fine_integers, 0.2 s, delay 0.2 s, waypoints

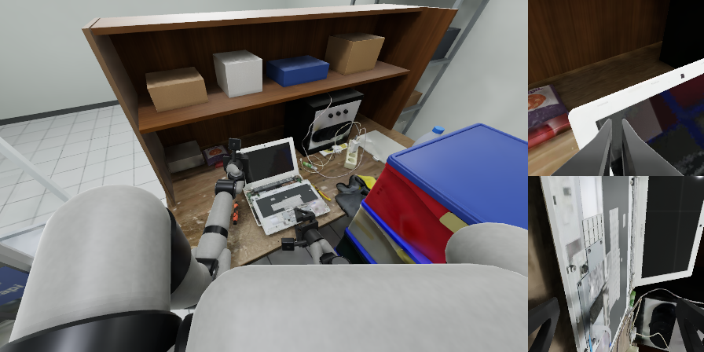R 447 -69 60, 89 36 -30, 28 10 95, 89. L 687 156 189, 97 -14 -21, -15 -99 -1, 8. Base. Camera 62 60 699, 70 0 -72, 0 -100 0
44709,-6895,6049,11881,17418,12874,8930,68680,15613,18886,23773,-1843,19143,759,0,0,0

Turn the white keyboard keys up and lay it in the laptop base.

45510,-6699,5649,11814,17566,12844,8930,66680,15622,19886,23815,-2032,18905,657,-14,-29,10
